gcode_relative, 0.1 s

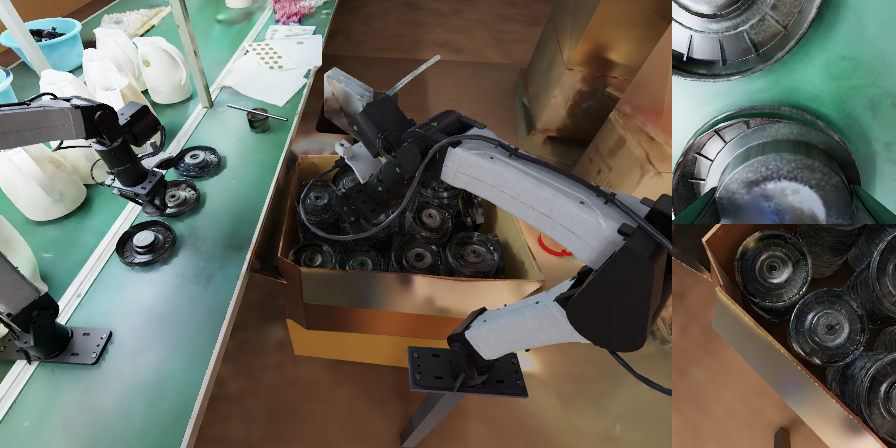R 215 -192 203, 34 32 -88, 69 -72 1, 98. L 299 291 101, 9 1 -100, -24 -97 -3, 47. Camera -230 -170 672, 65 4 -76, 6 -100 0

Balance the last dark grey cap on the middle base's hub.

T1 G91 G1 X0.0 Y0.0 Z0.0 A0.0 B0.0 C0.0 S97.8
T2 G91 G1 X14.1 Y4.5 Z-2.2 A-0.1 B-0.1 C0.1 S34.9
